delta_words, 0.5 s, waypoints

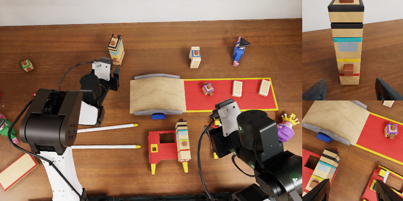R 182 592 155, -27 76 59, 91 0 41, 50. L -151 732 430, 24 27 93, 97 -1 -24, 54. Camera 793, 0 93 36, 100 0 0

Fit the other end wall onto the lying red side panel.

R up 1 tipaway 0 open 1 L left 3 away 4 tipaway 0 close 1
